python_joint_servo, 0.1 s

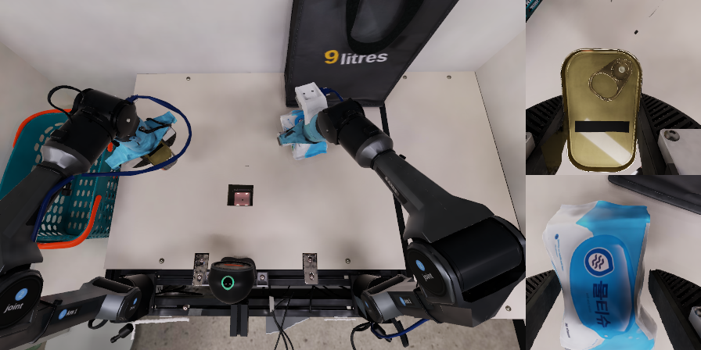R joints 20 101 -70 -3 41 6, 393 -136 216, 36 12 -93, 32 -95 0, 85. L joints -16 94 -72 9 67 -61, 330 235 256, 16 11 -98, 68 -73 2, 53. Camera 92 -33 827, 29 1 -96, 0 -100 -1
right.servo_j([0.347, 1.767, -1.227, -0.045, 0.723, 0.096])
right.gripper.move(0.085)
left.servo_j([-0.275, 1.635, -1.264, 0.163, 1.163, -1.058])
left.gripper.move(0.053)

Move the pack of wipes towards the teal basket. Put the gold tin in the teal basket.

right.servo_j([0.431, 1.807, -1.268, -0.090, 0.741, 0.210])
right.gripper.move(0.074)
left.servo_j([-0.150, 1.608, -1.243, 0.156, 1.183, -1.043])
left.gripper.move(0.042)
